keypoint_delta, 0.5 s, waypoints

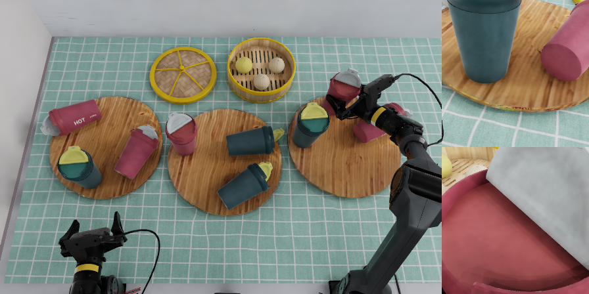R 345 860 542, -50 34 80, 85 2 53, 77. L -327 865 164, -14 40 91, 98 -7 18, 100. Camera 969, -1 92 39, 100 1 0

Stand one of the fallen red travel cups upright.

R499496500511498509492496496 L500500500
